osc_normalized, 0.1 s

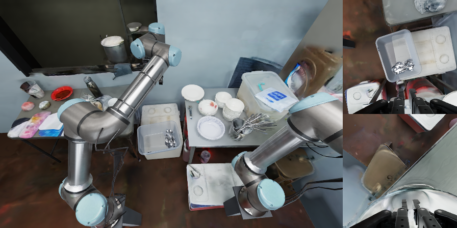R 325 -904 113, 17 -20 -97, 76 65 0, 12. L 630 71 387, 0 0 -100, 98 -17 0, 12. Camera -97 50 971, 62 -3 -78, -7 -100 -1

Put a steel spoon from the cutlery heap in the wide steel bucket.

[0.000, 0.000, 0.000, 0.000, 0.000, 0.000, 1.00, 0.000, 0.000, 0.000, 0.000, 0.000, 0.000, 0.72]
